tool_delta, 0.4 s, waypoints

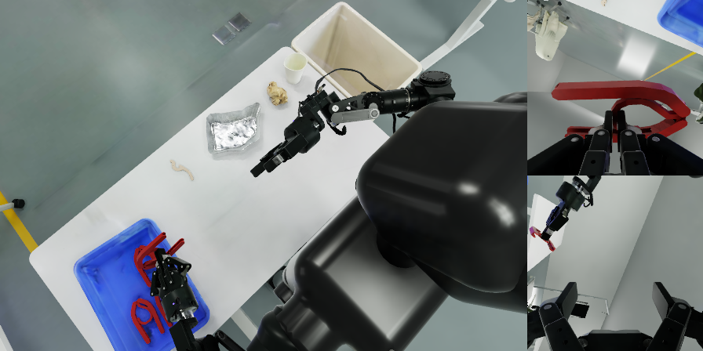R -11 693 197, -71 -16 -68, 34 -93 -14, 86. L -261 857 28, -49 31 82, -71 41 -58, 7. Camera 1121, 0 96 26, 100 0 0

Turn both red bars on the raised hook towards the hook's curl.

R499499495501500500501 L508547518479505485493
